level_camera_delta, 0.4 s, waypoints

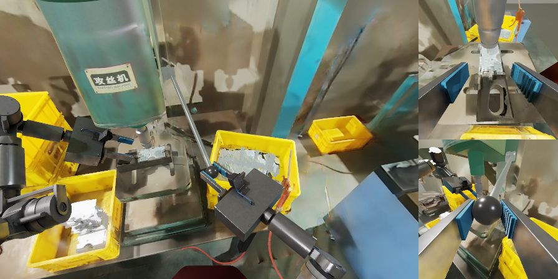R 5 444 279, -70 10 70, 71 3 70, 34. L -269 521 415, 80 57 18, 22 0 -98, 63. Base. Camera 882, 0 75 66, 100 0 0

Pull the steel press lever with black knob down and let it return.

R503483495505501501518 L500500500500500500499 B500500501
